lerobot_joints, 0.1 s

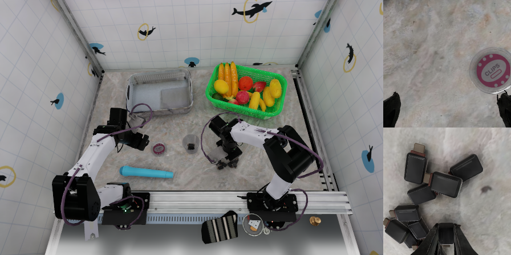R joints 41 96 53 -49 0 -85, 202 -136 22, -2 -2 -100, 83 56 -3, 13. L joints -4 68 43 -43 9 19, 255 264 98, 37 -17 -91, -41 -91 0, 92. Camera -176 -29 971, 48 5 -87, 2 -100 -5
{"right_j1.pos": 41.4, "right_j2.pos": 96.1, "right_j3.pos": 53.3, "right_j4.pos": -48.9, "right_j5.pos": -0.2, "right_j6.pos": -84.6, "right_grip.pos": 14, "left_j1.pos": -4.2, "left_j2.pos": 67.9, "left_j3.pos": 42.7, "left_j4.pos": -42.9, "left_j5.pos": 8.5, "left_j6.pos": 18.9, "left_grip.pos": 100}

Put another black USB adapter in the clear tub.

{"right_j1.pos": 43.4, "right_j2.pos": 93.4, "right_j3.pos": 70.2, "right_j4.pos": -67.8, "right_j5.pos": -0.5, "right_j6.pos": -71.3, "right_grip.pos": 0, "left_j1.pos": -4.2, "left_j2.pos": 67.9, "left_j3.pos": 42.7, "left_j4.pos": -42.9, "left_j5.pos": 8.5, "left_j6.pos": 18.9, "left_grip.pos": 100}
